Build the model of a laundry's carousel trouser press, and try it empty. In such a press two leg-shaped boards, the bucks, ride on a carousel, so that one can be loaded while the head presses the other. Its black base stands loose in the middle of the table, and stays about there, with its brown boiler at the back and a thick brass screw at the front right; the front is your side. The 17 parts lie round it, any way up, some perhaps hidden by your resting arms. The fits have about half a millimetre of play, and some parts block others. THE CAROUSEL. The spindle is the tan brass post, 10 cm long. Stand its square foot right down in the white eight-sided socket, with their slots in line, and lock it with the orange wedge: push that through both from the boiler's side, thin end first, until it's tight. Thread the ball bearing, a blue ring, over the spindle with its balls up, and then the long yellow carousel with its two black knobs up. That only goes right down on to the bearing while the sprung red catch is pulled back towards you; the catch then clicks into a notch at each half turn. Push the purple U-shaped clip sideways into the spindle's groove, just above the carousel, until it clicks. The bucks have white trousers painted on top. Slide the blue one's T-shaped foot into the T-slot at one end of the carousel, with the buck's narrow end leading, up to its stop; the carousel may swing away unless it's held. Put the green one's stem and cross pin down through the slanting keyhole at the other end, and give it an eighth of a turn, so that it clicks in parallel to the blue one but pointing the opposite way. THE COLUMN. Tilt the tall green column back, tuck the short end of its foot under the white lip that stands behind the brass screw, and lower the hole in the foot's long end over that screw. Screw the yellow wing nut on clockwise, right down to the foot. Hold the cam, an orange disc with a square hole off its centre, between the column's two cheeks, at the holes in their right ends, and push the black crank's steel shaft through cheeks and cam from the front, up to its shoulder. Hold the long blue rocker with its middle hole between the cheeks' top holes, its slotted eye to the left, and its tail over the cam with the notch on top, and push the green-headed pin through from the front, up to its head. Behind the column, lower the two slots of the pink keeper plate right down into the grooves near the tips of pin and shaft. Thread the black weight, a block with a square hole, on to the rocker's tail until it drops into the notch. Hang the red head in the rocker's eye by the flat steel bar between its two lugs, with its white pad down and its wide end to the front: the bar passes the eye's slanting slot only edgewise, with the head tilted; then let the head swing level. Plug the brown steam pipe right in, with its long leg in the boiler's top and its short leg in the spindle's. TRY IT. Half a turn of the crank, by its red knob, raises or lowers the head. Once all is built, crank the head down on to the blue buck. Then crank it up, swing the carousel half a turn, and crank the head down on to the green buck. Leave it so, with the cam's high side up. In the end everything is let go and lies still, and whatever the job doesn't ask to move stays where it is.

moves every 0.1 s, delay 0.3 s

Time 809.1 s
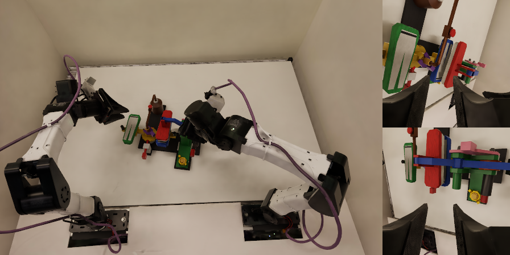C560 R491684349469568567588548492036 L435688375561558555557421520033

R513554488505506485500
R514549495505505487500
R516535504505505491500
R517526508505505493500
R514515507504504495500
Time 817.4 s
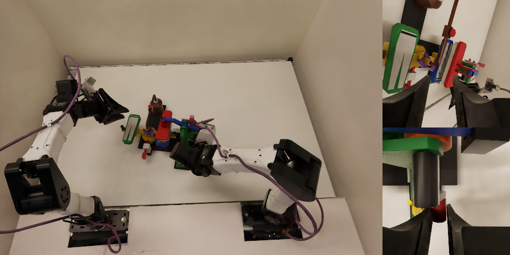C560 R500720348501570571598514486017 L435688375561558555557421520033

R495480502503497519500
R494471501505497533500
R507469499507498541500
R512469498508499543500
R509475498507499534500
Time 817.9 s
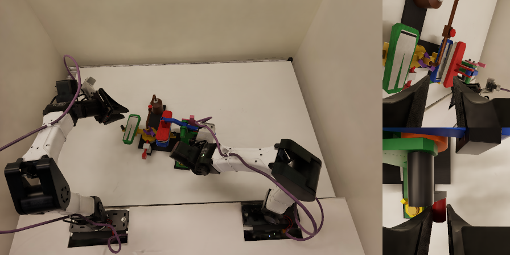C560 R502719347497571571598518487017 L435688375561558555557421520033

R508484498504500523500
R505492498500499508500
R505496497498500499500
R503494497497500492500
R500489498497500489500
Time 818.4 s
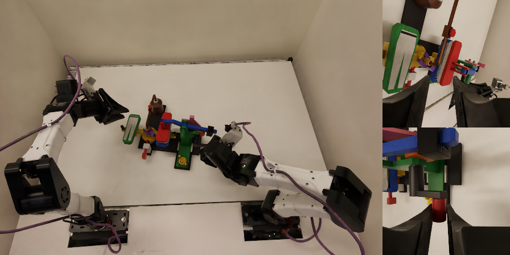C560 R507708347472558576582555489017 L435688375561558555557421520033

R501489498497501485500
R502489499498501483500
R501490499498501481500
R501491499498501478500
R498491500498501476500
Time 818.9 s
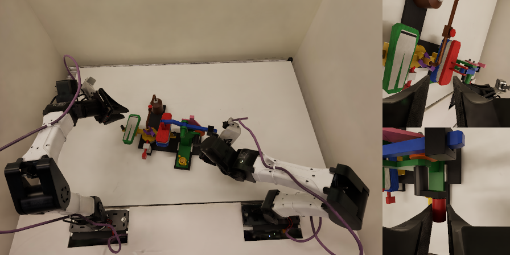C560 R507706347479564574588545487017 L435688375561558555557421520033

R496490501498500476500
R491488502498500479500
R487487503499500483500
R484488503501500488500
R482490504501500492500
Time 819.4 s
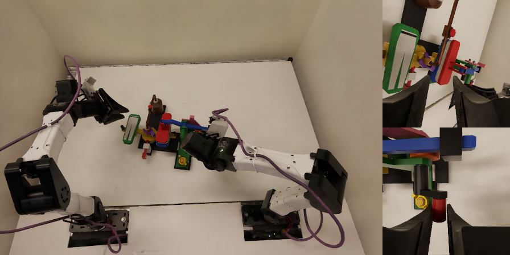C560 R506704347501571570598514485017 L435688375561558555557421520033

R482492504502500496500
R480494504502500499500
R481495504
R482497504502500503500
R484498503502501504500
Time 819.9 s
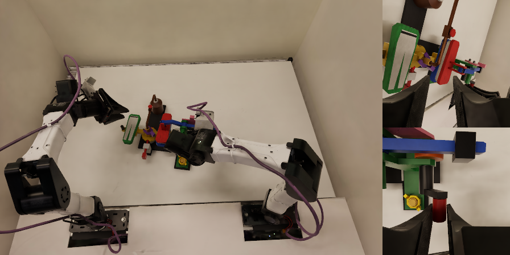C560 R504701347513571569599495487017 L435688375561558555557421520033

R485498503502501505500
R487499503502501505500
R487499503502501505500
R487499503502501505500
R488499503502501505500
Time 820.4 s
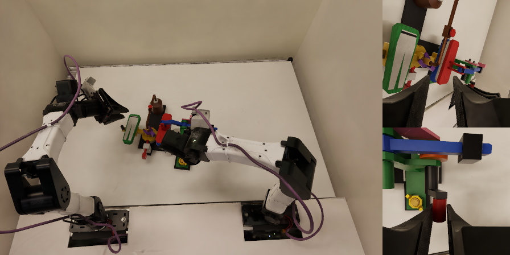C560 R502700348514571569599493487017 L435688375561558555557421520033

R489500502502501505500
R489500502502500505500
R490500502501500504500
R492501502501500503500
R495501501
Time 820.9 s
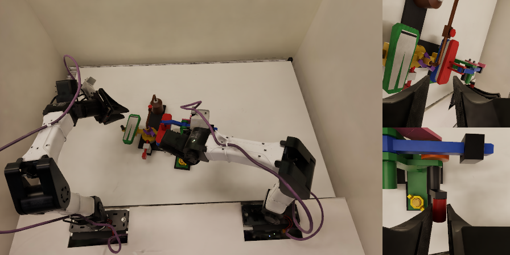C560 R501700348513570570599495487017 L435688375561558555557421520033

R498502501
R502502500
R504501499
R506501499
R506501498
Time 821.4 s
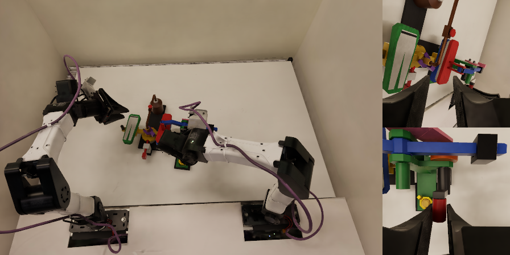C560 R498700348510569571599500487017 L435688375561558555557421520033

R506501498
R501500499500499509500
R497499501502499520500
R496496501504498532500
R495493501504498539500
R500494500504497537500
R503496499505497534500
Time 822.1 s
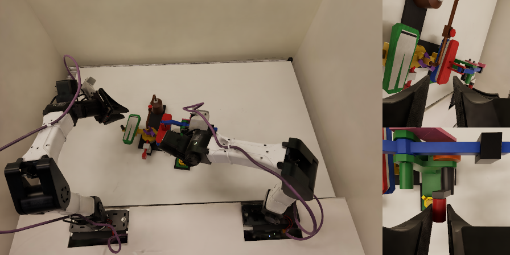C560 R497700348500569573598514487017 L435688375561558555557421520033

R509501498505497528500
R515506498504498523500
R514510498503498517500
R513514498503498513500
R508516499503499511500
